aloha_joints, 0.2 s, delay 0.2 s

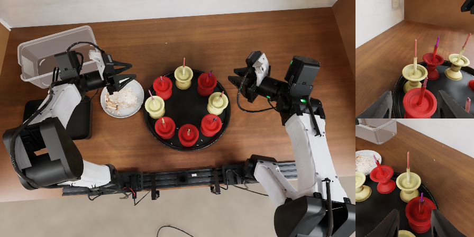R joints -13 60 43 -24 -53 -34, 294 -183 244, 63 68 -38, 73 -69 -2, 31. L joints 10 94 55 -16 78 50, 355 152 212, 31 -94 -16, -94 -32 7, 40. Camera -8 11 812, 29 -1 -96, -7 -100 -1
[0.179, 1.634, 0.960, -0.271, 1.365, 0.867, 0.43, -0.233, 1.041, 0.748, -0.422, -0.927, -0.593, 0.33]

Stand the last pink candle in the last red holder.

done
